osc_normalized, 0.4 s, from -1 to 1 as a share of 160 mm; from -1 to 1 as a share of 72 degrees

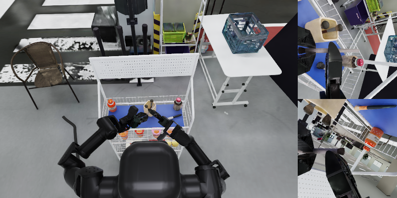R 543 -11 205, 71 71 0, -36 37 85, 6. L 514 21 190, 59 -59 -55, -71 -71 0, 9. Camera -97 -11 1277, 57 1 -82, -2 -100 -2

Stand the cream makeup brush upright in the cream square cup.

[-0.001, 0.000, 0.000, 0.194, 0.193, -0.005, 1.00, -0.087, 0.079, 0.100, -0.037, -0.033, -0.001, 0.22]
